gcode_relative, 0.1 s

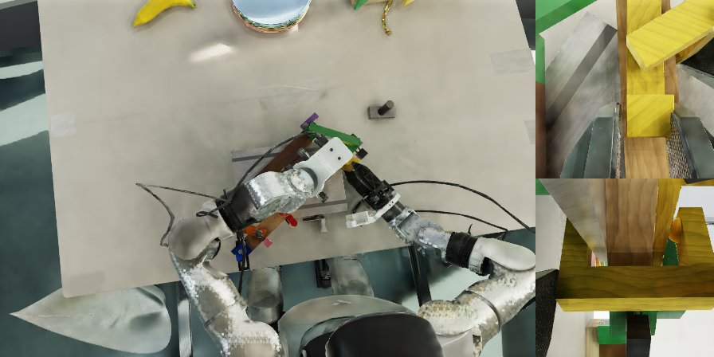R 297 -91 80, 79 61 1, -2 1 100, 69. L 303 -30 111, 34 -49 -80, -83 -56 -1, 18. Camera 176 101 833, 16 -2 -99, -10 -99 0

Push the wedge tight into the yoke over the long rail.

T1 G91 G1 X0.4 Y-0.2 Z0.0 A0.0 B0.0 C0.0 S28.1
T2 G91 G1 X-0.1 Y2.3 Z-0.1 A0.6 B0.3 C0.0 S31.0
